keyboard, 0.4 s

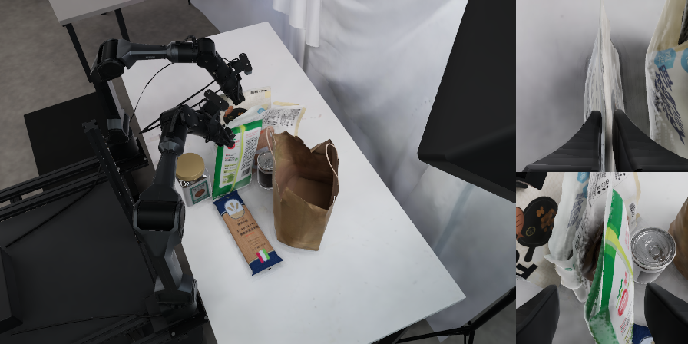R -98 924 813, 42 76 50, 72 6 -69, 55. L -57 983 1008, 40 90 14, 29 2 -96, 7. Camera 1217, 0 81 59, 100 0 0

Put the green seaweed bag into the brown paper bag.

R> d6 f15 w8 k1 L> x7
